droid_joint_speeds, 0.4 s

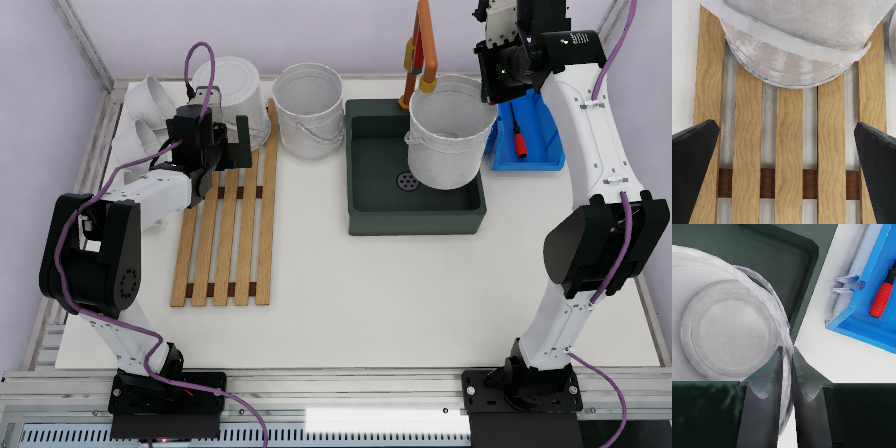R joints 5 106 114 -57 -9 -13, 455 -251 271, 63 20 -75, 34 -94 4, 4. L joints -10 100 56 12 -9 -5, 470 244 104, 86 1 -51, 1 -100 0, 87. Camera -171 1 943, 48 1 -88, 0 -100 -1

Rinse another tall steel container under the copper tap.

[0.03, 0.09, 0.08, 0.02, -0.05, 0.01, 1.00, 0.00, 0.00, 0.00, 0.00, 0.00, 0.00, 0.00]
